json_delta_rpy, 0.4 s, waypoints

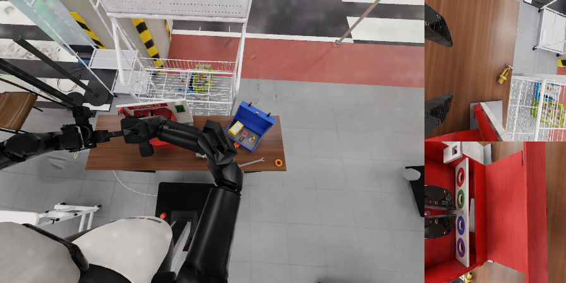R 522 55 182, 48 7 -87, -13 99 0, 6. L 458 272 157, 40 4 -92, 13 -99 1, 77. Camera 240 -253 854, 26 0 -97, 2 -100 0

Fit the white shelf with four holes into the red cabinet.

{"right": {"position": {"x": 4.8, "y": 0.7, "z": -10.3}, "rotation": {"roll": 0.4, "pitch": -3.5, "yaw": 0.2}, "grip": 0.00}, "left": {"position": {"x": -0.1, "y": 0.1, "z": 0.2}, "grip": 0.78}}
